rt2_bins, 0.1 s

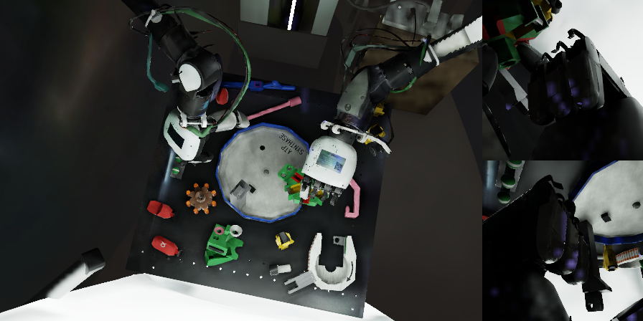R 418 -85 93, -8 70 -71, -61 53 59, 95, tips 12 134 72, 15 11 81, 16 74 8, 35 72 0, 52 73 -14. L 474 111 101, 20 -55 -81, 97 0 24, 21, tips 33 -91 67, 30 -43 69, 21 -72 11, 36 -69 -3, 50 -67 -14. Camera 735 22 1182, -25 -5 -97, -22 98 0

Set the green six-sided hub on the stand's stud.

0 128 128 128 128 128 128 0 128 128 128 128 128 128 128 128 128 128 128 128 128 128 128 124 114 118 124 140 128 255 128 128 128 128 128 128 128 128 128 128 128 128 128 128 128
